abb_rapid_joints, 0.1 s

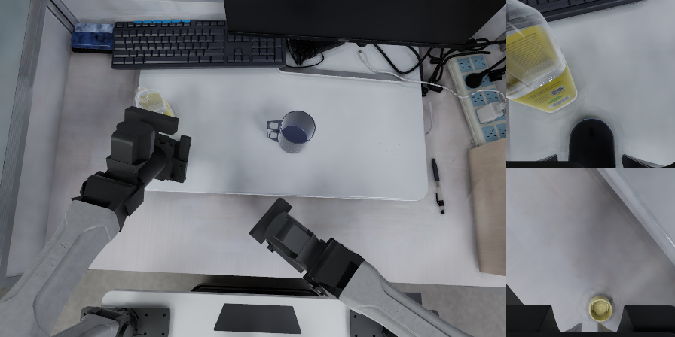R joints 53 89 53 -37 1 3, 168 -86 51, 19 23 -95, 76 -65 0, 18. L joints -15 91 58 -19 0 0, 368 209 88, 60 -16 -78, -26 -97 0, 74. Camera 200 17 807, 20 0 -98, 1 -100 0
T_ROB_R: MoveAbsJ [52.9,88.7,52.6,-36.7,0.9,2.9], vmax, fine, tool0;
T_ROB_R: g_MoveTo 17.8;
T_ROB_L: MoveAbsJ [-14.6,90.8,58.4,-19.1,0.1,0.1], vmax, fine, tool0;
T_ROB_L: g_MoveTo 74.0;

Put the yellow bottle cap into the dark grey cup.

T_ROB_R: MoveAbsJ [52.9,90.2,50.0,-30.8,0.8,2.5], vmax, fine, tool0;
T_ROB_R: g_MoveTo 17.1;
T_ROB_L: MoveAbsJ [-10.4,79.7,60.4,-34.1,-0.2,-0.8], vmax, fine, tool0;
T_ROB_L: g_MoveTo 73.7;
